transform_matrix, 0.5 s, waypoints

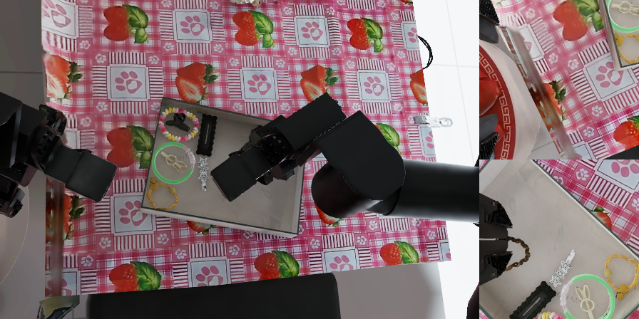R 315 -21 68, -1 0 -100, 85 52 -1, 2. L 312 336 104, 0 0 -100, -89 45 0, 82. Camera 154 212 858, 21 -25 -95, -8 -97 23
right matrix: -0.519 0.855 -0.008 0.315 0.855 0.519 0.003 -0.021 0.007 -0.005 -1.000 0.068; gripper: 0.002
left matrix: -0.453 -0.892 0.002 0.312 -0.892 0.453 0.000 0.336 0.000 -0.002 -1.000 0.104; gripper: 0.082

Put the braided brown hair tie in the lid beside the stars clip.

right matrix: -0.901 0.435 0.000 0.291 0.435 0.901 -0.003 0.032 -0.002 -0.003 -1.000 0.066; gripper: 0.000
left matrix: -0.452 -0.892 0.001 0.311 -0.892 0.452 0.001 0.336 -0.001 0.000 -1.000 0.104
